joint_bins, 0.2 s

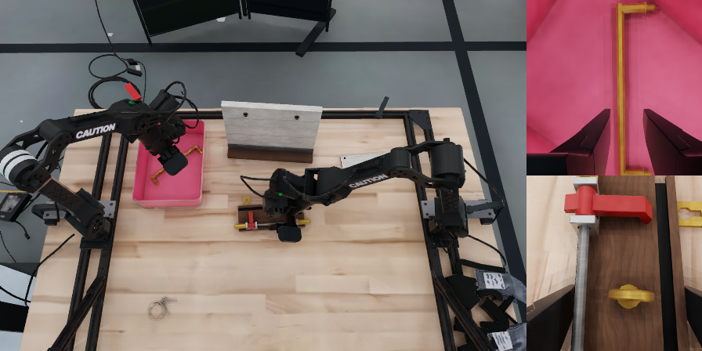R joints -8 115 62 -6 -6 -10, 43 -10 14, -4 53 -85, 100 7 0, 70. L joints 51 87 49 -42 2 11, 207 278 58, 10 -14 -99, -77 -63 1, 21. Camera -305 10 1041, 41 0 -91, 0 -100 -1

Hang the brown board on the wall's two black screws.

129 122 131 120 132 126 93 128 128 128 128 128 128 63
